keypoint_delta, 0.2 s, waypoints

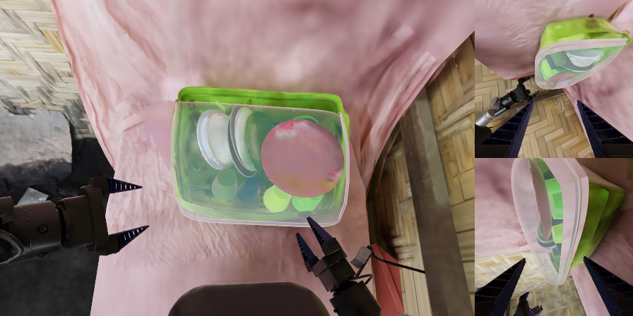R 246 787 135, -38 19 90, 0 98 -21, 103. L -134 657 150, 74 58 35, -22 -28 93, 79. Camera 945, 9 92 37, 100 -10 0

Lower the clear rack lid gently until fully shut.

done
